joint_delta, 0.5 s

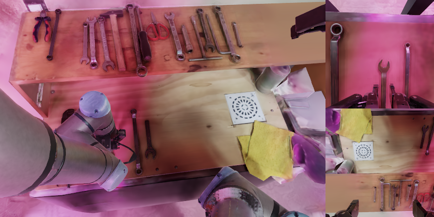R joints 44 -126 111 -94 -69 -40, 375 -372 583, 48 1 -87, 2 100 3, 88. L joints 44 -59 135 -166 -90 -46, 380 102 48, 0 0 -100, 0 100 0, 21. Camera 71 1 902, 45 -13 -88, -14 -99 7

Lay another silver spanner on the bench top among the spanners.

R500500500500500500501 L534198452849500534501
